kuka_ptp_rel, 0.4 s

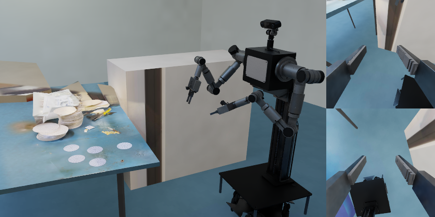R joints 135 -89 -86 -106 -1 132 8, 506 -319 88, 32 0 -95, -21 -97 -7, 51. L joints -96 -89 146 -125 -11 69 4, 460 -10 100, 36 -77 -52, -91 -42 0, 52. Torso joints 647. Base. Camera 1451 1689 837, -33 -88 -34, -94 35 0

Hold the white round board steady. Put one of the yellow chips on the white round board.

R: GRIP(50.4)
L: GRIP(50.8)
SET_base({forward 6.0, left 0.9, turn_left 0.01})
